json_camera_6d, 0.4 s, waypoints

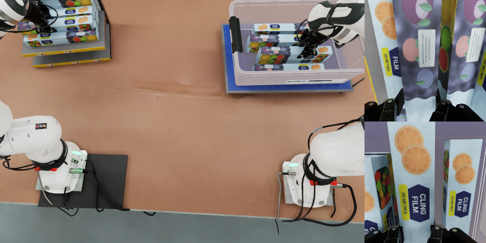R 544 -321 1196, -21 33 92, 3 94 -33, 37. L -582 -434 1158, 22 6 97, -11 -99 9, 49. Camera 1142, 0 -33 -94
{"right": {"position": [0.544, -0.321, 1.196], "rotation": [0.978, 0.045, 0.205, 0.027, 0.942, -0.334], "gripper": 0.037}, "left": {"position": [-0.582, -0.434, 1.158], "rotation": [-0.969, 0.124, 0.214, -0.108, -0.990, 0.085], "gripper": 0.049}}

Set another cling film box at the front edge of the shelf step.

{"right": {"position": [0.544, -0.335, 1.150], "rotation": [0.978, 0.039, 0.204, 0.031, 0.944, -0.328], "gripper": 0.000}, "left": {"position": [-0.582, -0.435, 1.141], "rotation": [-0.969, 0.127, 0.210, -0.111, -0.990, 0.086], "gripper": 0.049}}
